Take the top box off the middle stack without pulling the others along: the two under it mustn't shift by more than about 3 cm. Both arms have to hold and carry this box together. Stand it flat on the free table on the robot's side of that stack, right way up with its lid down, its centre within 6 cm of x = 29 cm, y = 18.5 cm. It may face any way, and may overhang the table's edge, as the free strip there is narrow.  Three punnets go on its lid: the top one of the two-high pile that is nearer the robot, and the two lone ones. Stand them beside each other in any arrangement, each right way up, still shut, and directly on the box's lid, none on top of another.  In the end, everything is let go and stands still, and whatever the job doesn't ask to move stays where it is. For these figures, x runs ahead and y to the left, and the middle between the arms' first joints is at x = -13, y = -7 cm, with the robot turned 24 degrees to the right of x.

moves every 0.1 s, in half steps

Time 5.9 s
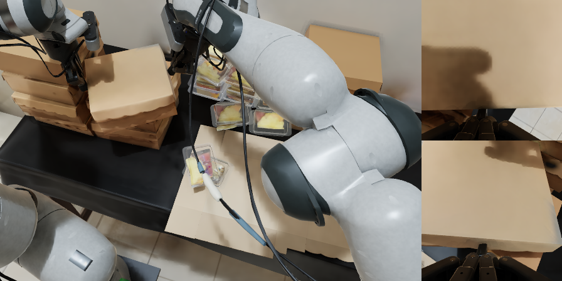C557 R472678422446584498472484595000e544603310 L416676406511599492526489404000e419565300

R488504503501506498500 L523508509
R488504503501506498500 L523508509
R488504503501506498500 L522508507
R488504503501506498500 L522508507
R487504499 L521506503
R487504497 L521506501
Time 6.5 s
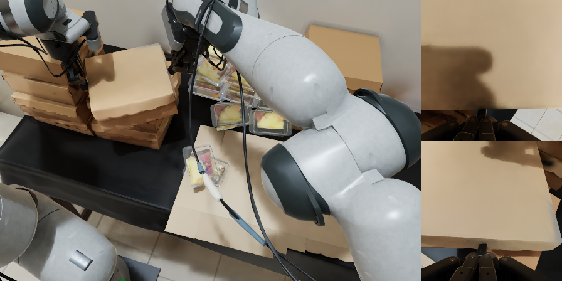C557 R472678423446584500475484595000e544603310 L417676407510599493527490404000e419565300

R488504495 L521506501
R488504495 L520506499
R488504495 L520506499
R488504493 L520506499
R488504493 L520506499
R488504493 L520506499
R488504493 L520506499
